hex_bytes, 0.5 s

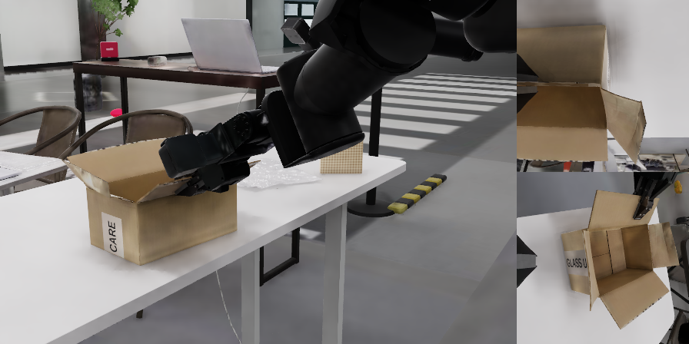R 42 195 1164, -60 67 -45, -60 0 80, 0. L -115 253 907, -60 57 56, -42 -82 39, 4. Camera 373, 0 25 97, 100 0 0

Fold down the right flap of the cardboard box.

8018188A7800800800FFF7F88148087F17FE7FFFFF
